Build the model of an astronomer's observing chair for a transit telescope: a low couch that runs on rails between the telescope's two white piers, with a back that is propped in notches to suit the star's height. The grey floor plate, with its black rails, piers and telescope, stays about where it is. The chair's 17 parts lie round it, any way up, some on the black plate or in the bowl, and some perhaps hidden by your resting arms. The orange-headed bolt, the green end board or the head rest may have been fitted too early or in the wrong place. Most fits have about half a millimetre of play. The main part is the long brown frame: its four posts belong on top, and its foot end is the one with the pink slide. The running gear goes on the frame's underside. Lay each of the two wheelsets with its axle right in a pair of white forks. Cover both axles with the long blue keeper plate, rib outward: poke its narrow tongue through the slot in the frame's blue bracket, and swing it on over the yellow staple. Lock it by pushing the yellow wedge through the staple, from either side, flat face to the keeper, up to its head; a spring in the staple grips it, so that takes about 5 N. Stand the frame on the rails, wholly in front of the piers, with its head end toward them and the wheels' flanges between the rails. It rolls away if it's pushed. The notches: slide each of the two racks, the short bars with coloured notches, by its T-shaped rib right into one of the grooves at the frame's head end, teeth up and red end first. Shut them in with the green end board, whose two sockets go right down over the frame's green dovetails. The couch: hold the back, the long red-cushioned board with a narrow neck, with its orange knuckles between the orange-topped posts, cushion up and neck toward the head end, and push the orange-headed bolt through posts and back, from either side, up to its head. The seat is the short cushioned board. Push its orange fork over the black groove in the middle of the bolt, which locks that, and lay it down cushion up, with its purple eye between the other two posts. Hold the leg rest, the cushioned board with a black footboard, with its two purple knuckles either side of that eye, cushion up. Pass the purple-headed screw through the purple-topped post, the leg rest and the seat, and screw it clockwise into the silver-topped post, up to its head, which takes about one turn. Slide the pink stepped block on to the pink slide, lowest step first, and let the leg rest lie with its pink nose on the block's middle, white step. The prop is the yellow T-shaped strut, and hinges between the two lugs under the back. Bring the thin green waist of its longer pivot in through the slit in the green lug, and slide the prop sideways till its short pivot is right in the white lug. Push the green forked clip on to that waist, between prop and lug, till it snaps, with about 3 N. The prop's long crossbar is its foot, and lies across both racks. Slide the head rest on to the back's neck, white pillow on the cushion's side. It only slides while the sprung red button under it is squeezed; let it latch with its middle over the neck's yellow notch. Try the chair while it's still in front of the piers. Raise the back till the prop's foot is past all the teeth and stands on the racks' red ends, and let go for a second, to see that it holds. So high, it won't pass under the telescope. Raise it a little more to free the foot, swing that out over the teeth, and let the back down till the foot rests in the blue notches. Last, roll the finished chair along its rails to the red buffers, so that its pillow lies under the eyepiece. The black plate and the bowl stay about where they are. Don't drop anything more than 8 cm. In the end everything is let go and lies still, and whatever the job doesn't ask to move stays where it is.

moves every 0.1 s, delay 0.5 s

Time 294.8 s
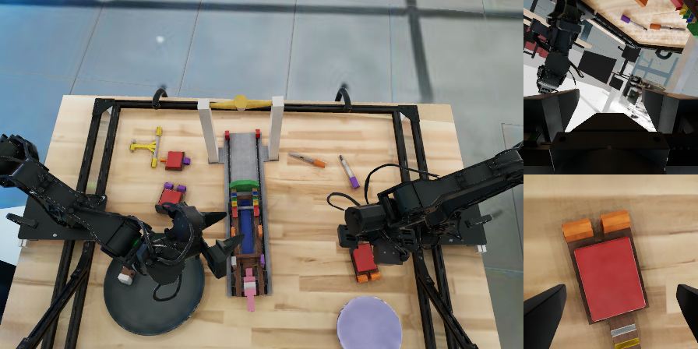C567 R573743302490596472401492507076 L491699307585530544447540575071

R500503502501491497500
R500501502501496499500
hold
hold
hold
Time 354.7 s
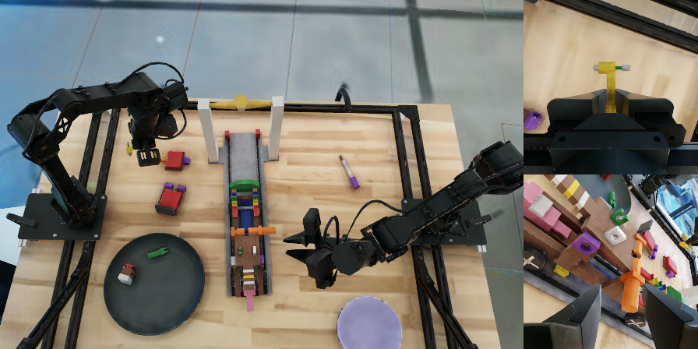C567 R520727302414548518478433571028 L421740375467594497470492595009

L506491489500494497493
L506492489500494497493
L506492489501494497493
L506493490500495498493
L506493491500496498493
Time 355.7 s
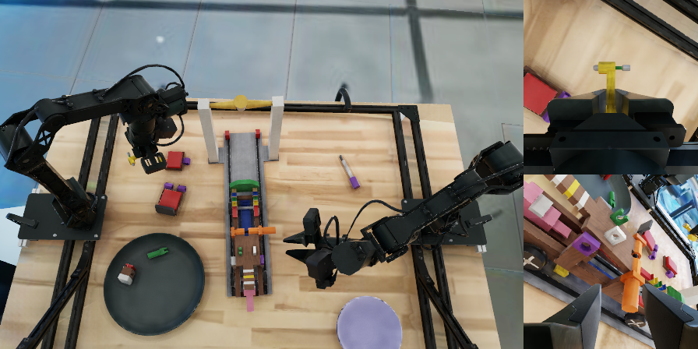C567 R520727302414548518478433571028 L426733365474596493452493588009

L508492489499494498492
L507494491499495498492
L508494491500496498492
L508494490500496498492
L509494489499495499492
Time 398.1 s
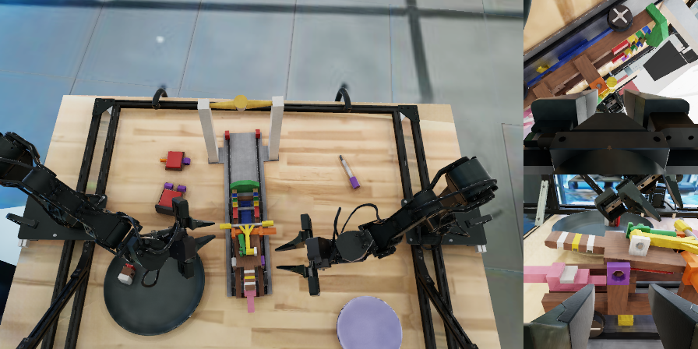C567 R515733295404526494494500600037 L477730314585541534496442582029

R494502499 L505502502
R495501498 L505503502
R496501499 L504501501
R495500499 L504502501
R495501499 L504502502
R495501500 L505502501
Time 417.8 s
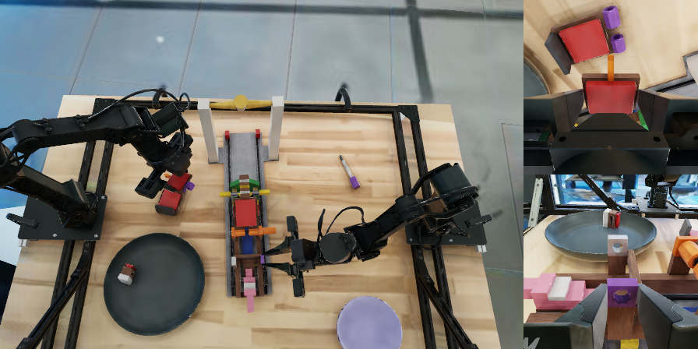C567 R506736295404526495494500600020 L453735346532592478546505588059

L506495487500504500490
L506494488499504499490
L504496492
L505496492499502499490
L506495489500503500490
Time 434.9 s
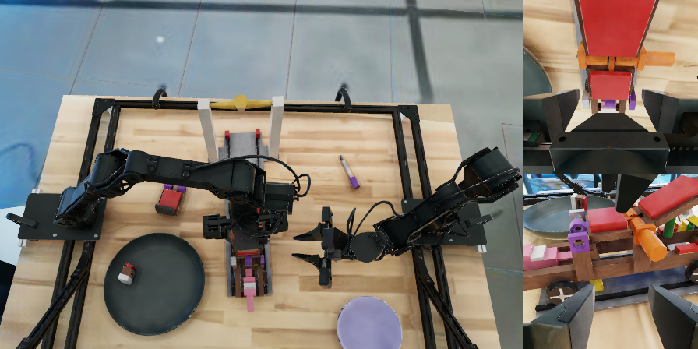C567 R526736304407534512514505599037 L497727307504596473599499511071

R511505511498506497500 L495495503497494498500
R509504508499505497500 L496497502498495498500
R509504508499505497500 L494498503498495499494
R510503509498506497500 L492498504497494499494
R511504510498506497500 L490498505497493499500
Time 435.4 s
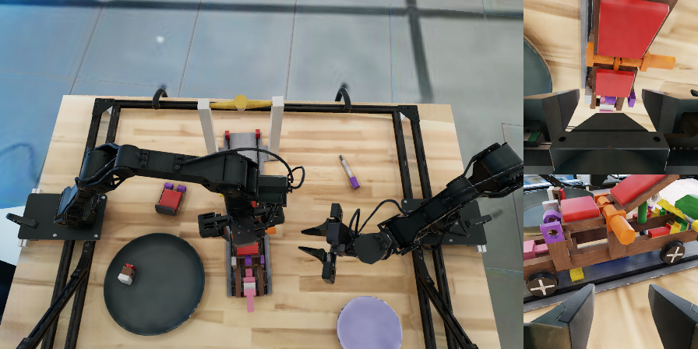C567 R531737309410538520525507597037 L495725308508595469598498520071

R511504510498506497500 L490497505497493498500
R511504511498507497500 L490497504497494498500
R509504509499505497500 L493497503498495499500
R509503509499505498500 L492499504498495499493
R510504509499506497500 L488499505497494499493
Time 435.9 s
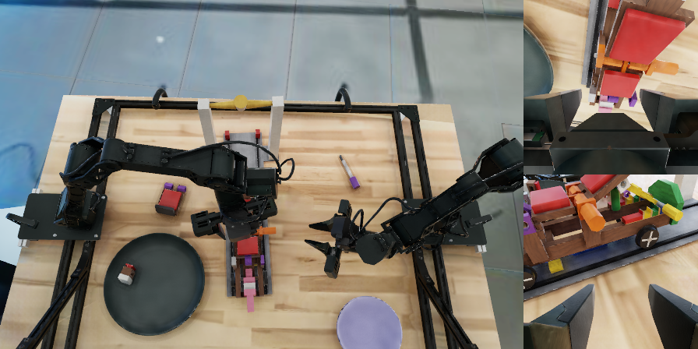C567 R536738313414543528535508593037 L492724310513593467595497530066

R512505510498507496500 L486500506497493499500
R511504511498507497500 L487500506497493499500
R511504511498507497500 L487500505497494499500
R508503508499505498500 L491500504498495499500
R508502508499505498500 L490501504498495499493
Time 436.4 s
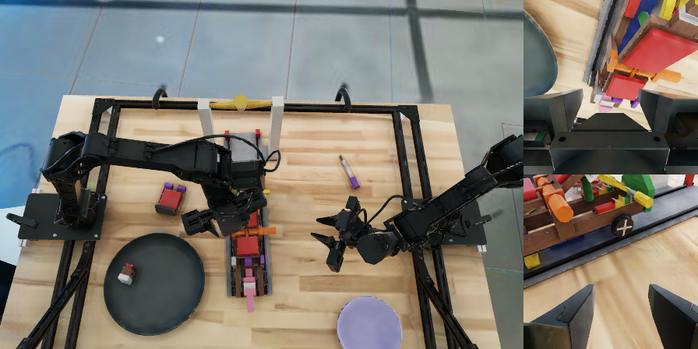C567 R541740318420548535544508589037 L487723312518592464592497539060

R509503508499505497500 L488502504498495499493
R510503509498506497500 L486501506498494499495
R510503509498506497500 L487501506497494499500
R511504510498506497500 L486502506497494499500
R510503509498506498500 L486502506498494498500
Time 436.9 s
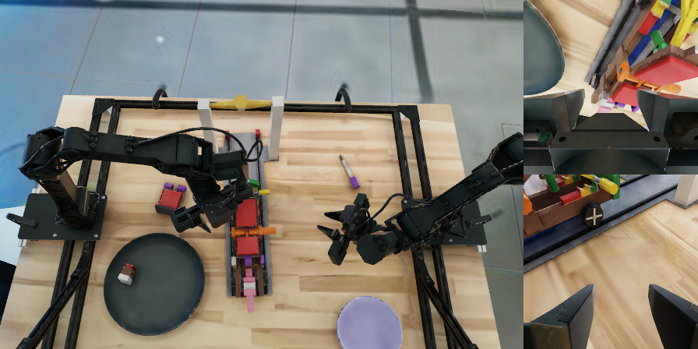C567 R545741322425552542553509584037 L481723314524590463587497548057

R506502506499504499500 L491501504499497499500
R506502506499504498500 L492502504498497499493
R508503508499505497500 L490502504498495499493
R509503509499505497500 L487503506498494499500
R509502508498505498500 L487503505498495499500
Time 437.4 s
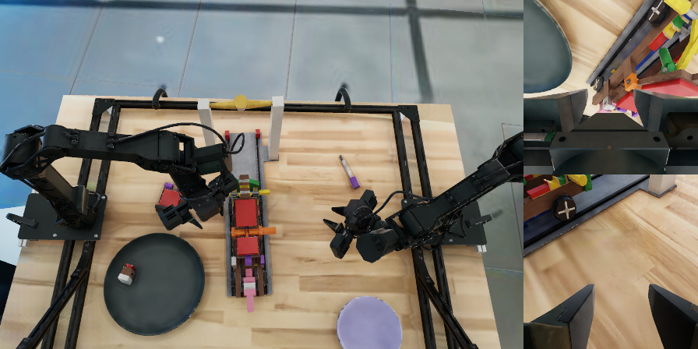C567 R550743327433557548563509577037 L475724317529588462582498558052

R510503508498505498500 L486503506498495499500
R509503508498506498500 L486504506497495499500
R508504507499504497500 L489503504498495499500
R507503506499504497500 L490503505498495499493
R508503508499505498500 L489503504498495499493
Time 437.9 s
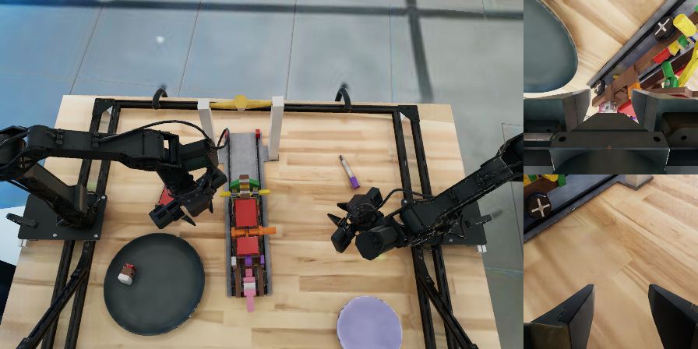C567 R554744330439560552569508572037 L469725320533586462577499564046

R509502509499506498500 L487504506498495499500
R510503509498506497500 L487505505498495499500
R510503508498505497500 L487505506498495499500
R509503508498505498500 L487505506498494499500
R508503507499504498500 L489503505498495499500
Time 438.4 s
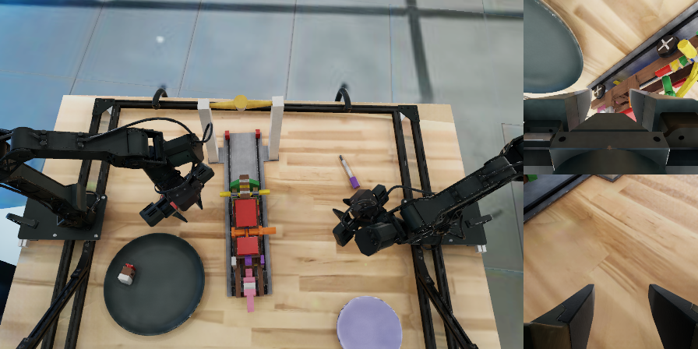C567 R558745334446563555575507565037 L464727322538584462571500570040

R509503508499505497500 L489504504498495499493
R510504509499506497500 L489505505498495498493
R510503509498506497500 L488506505497495498500
R510503509498506497500 L488506505497494499500
R510503509498506497500 L488506505498494499500
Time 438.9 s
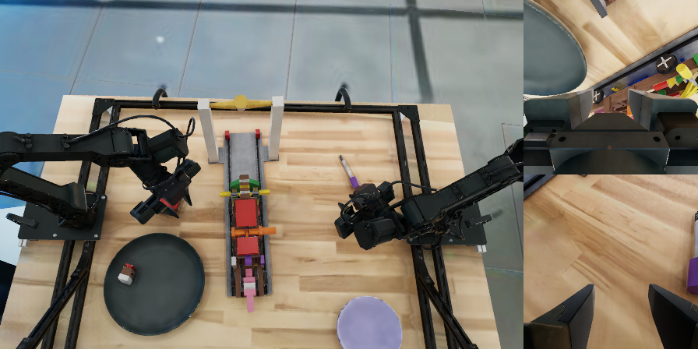C567 R562746338453567558581506558037 L457729325543582462564501577039

R510503509499506498500 L488506506498494499500
R507502506499504498500 L492504504499496499500
R508503506499504498500 L492504503498496499494
R509503508498505498500 L490505504498495499494
R511504509498506497500 L489507505498494498500
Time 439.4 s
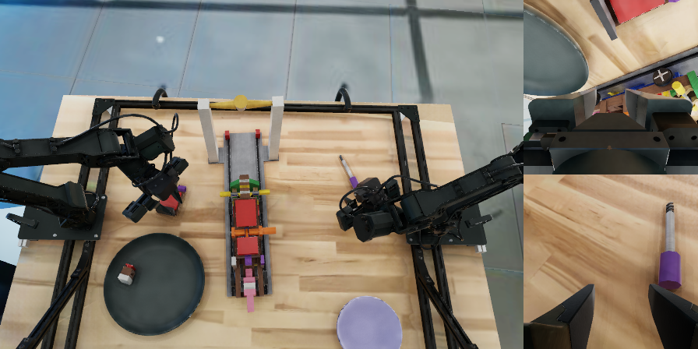C567 R567748342463570561587503549037 L452732328548580463557504582033

R511503509499506497500 L491507504498495498500
R509502508499505497500 L492505504498495499500
R508502508499504498500 L492504504498495499500
R506502505499503498500 L494503503498496499500
R503501502 L495505502498496499500
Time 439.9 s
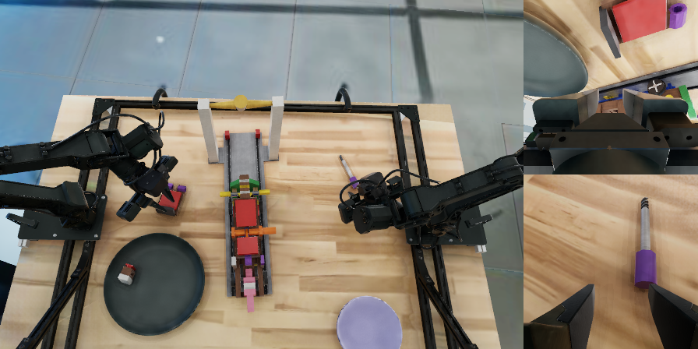C567 R571749346471573562591502541037 L447735330553578465550505587027

L495505502498496499500
L495505502498496499500
L496504502498496499500
L497504502499496499500
L497503502499496499500
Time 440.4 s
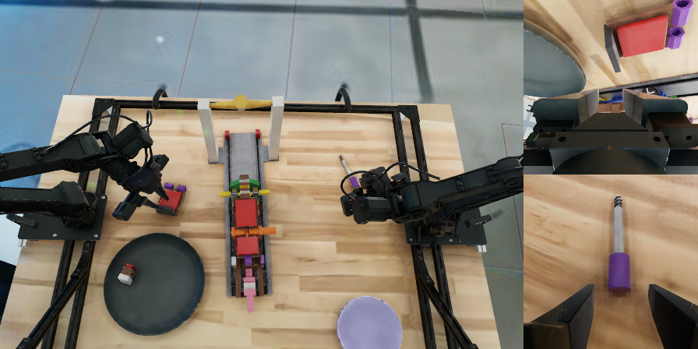C567 R575750349478575563594499535037 L444737332557575467543508590027

L496503502499496499500
L496503502498496499500
L497503501499497499500
L498502501
L499503501499497500500
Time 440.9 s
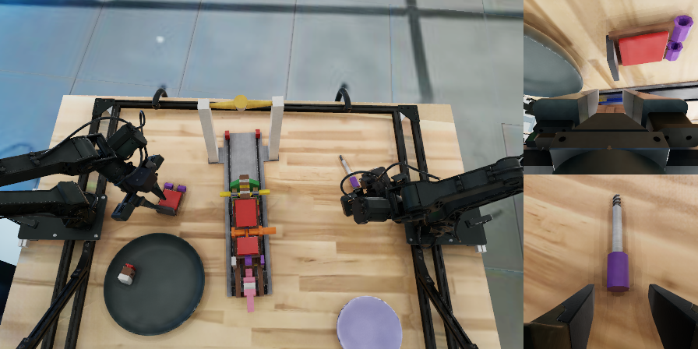C567 R575750349478575563594499535037 L442739332560574469536510593027

L500504501498495499500
L500505501497494499500
L499505501497494498500
L499505501498494498500
L500504500498494499500
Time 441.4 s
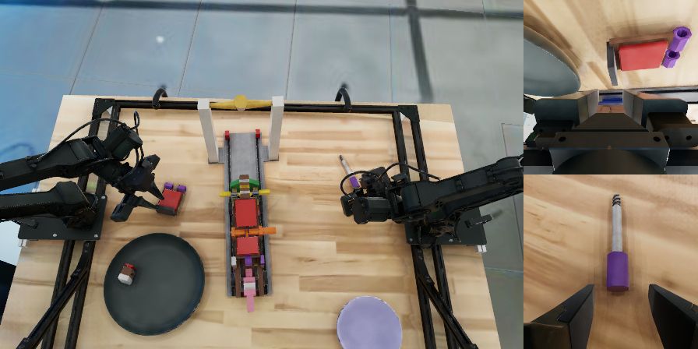C567 R575750349478575563594499535037 L441740333562572470532511594027

L500502500499497500500
hold
hold
hold
hold
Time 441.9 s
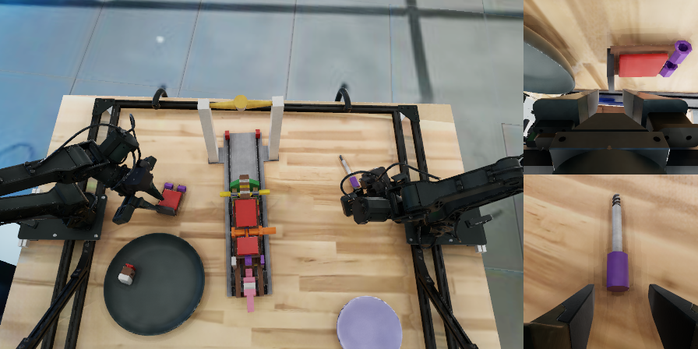C567 R575750349478575563594499535037 L440743333567570474522515596027

hold
R499503503 L503502499
R498505505 L505504498
R498506505 L505506497
R498505504 L504506498499499500500
R498504504 L504505499
R499505504499500500500 L503504499
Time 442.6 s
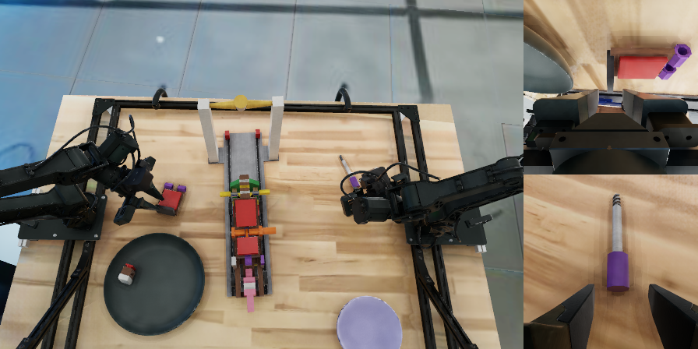C567 R575750349478575563594500534037 L441743333567570474522515597027

R499504503 L503504498
R499504503 L503504498
R500504503 L503504498
R500504503 L502504499
R500504503 L502504499
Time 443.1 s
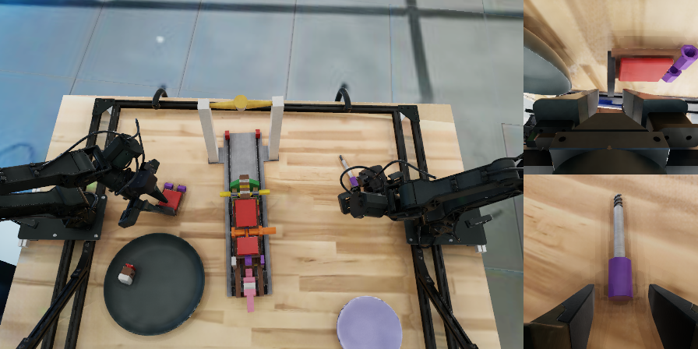C567 R574752352478575562594500534037 L443745333567569475520516597027

R499504503 L503504499
R499504503 L503505499
R500504503 L503504499
R500504503 L503504498
R499504503 L503504498
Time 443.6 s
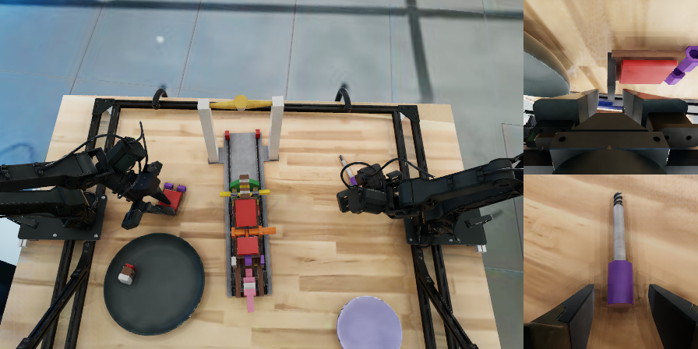C567 R573754353477575562594500534037 L444747332567570475521515597027

R500503502501500500462 L501503499500500500474
R501502501501500500462 L500501500500500500474
R501501500500500499476 L499501500500500500486
R500500500500500500482 L499501500500500500494
R499499500500500500482 L499501500500500500494
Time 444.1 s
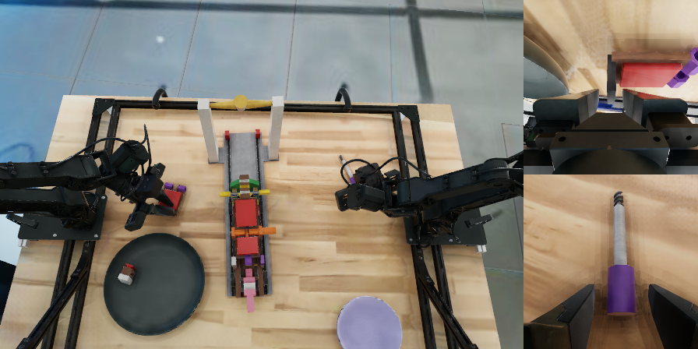C567 R573756354478575562594500534037 L446749331567570475521515597027

R501501500500501500482 L499501500500500500494
L500501499
L499502499
hold
hold
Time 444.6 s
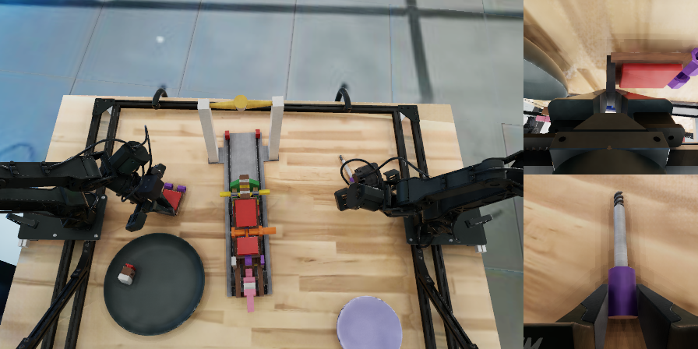C567 R573756355478575562594500534019 L446749331567569475520515597008

hold
hold
R500494500 L500494500
R500489500 L499488499499500501494
R499486500 L500485499
